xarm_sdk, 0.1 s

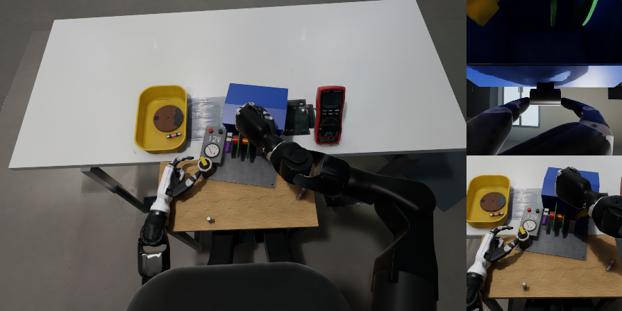R 575 -49 201, 90 -19 -38, 20 98 0, 34, tips -6 86 169, -6 143 178, -16 96 119, -34 97 119, -51 98 109. L 469 129 79, 43 -90 7, 90 43 1, 43, tips -14 88 171, -15 153 177, 1 103 122, 22 107 121, 38 109 117. Camera 154 -11 853, 40 3 -91, -2 -100 -5
right.set_servo_cartesian([575.2, -49.0, 200.9, -179.4, 67.5, 168.9])
right.set_gripper_position(307)
right.move_thumb(-5.6, 85.6, 169.1)
right.move_index(-5.8, 142.7, 177.8)
right.move_middle(-16.3, 96.4, 119.1)
right.move_ring(-33.9, 97.2, 118.6)
right.move_little(-50.8, 97.6, 108.6)
left.set_servo_cartesian([469.2, 128.8, 78.9, 6.4, 85.9, -57.8])
left.set_gripper_position(385)
left.move_thumb(-14.3, 87.7, 170.8)
left.move_index(-15.3, 152.7, 177.3)
left.move_middle(1.1, 103.1, 121.5)
left.move_ring(21.8, 106.9, 120.9)
left.move_little(37.6, 109.4, 117.4)

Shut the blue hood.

right.set_servo_cartesian([541.9, -44.4, 191.4, -179.8, 65.3, 168.6])
right.set_gripper_position(215)
right.move_thumb(-5.6, 85.8, 169.1)
right.move_index(-5.8, 142.3, 177.8)
left.set_gripper_position(450)
left.move_thumb(-14.3, 87.9, 170.8)
left.move_index(-15.3, 152.5, 177.3)
